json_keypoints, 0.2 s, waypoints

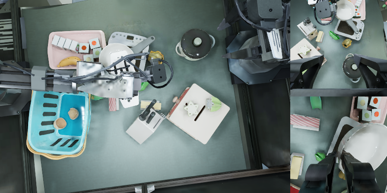R 32 -27 146, -26 -11 -96, -96 -7 27, 5. L 4 250 298, 1 -66 -75, -100 -1 -1, 62. Camera 143 36 774, -6 1 -100, 13 99 0
{"right": {"points": [63.3, -14.3, 260.8, 43.5, -26.5, 142.4, 19.6, -28.3, 149.2]}, "left": {"points": [2.3, 329.2, 387.3, -37.3, 249.1, 297.3, 44.8, 249.9, 298.0]}}

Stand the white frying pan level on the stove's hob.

{"right": {"points": [36.1, -1.1, 220.9, 11.0, -11.9, 103.7, -8.1, -11.6, 109.4]}, "left": {"points": [2.0, 326.4, 381.4, -38.5, 248.2, 289.9, 44.5, 249.5, 289.7]}}
